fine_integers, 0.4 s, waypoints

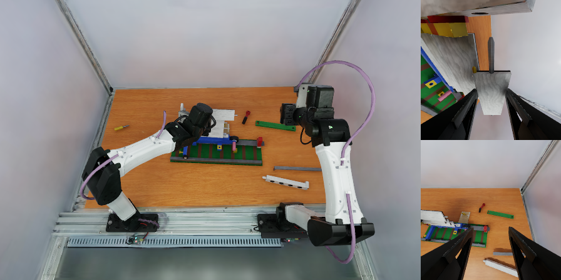R 315 -293 348, 78 3 -63, 4 -100 -1, 57. L 374 3 239, 82 -26 -52, 52 -5 85, 45. Camera -173 -9 944, 52 0 -85, 0 -100 0
31518,-29341,34755,-28111,-463,-13499,5723,37400,345,23875,16967,13827,6737,4537

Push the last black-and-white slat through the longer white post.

31518,-29341,34756,-28111,-464,-13501,5710,37348,391,23459,17095,13907,6750,3412
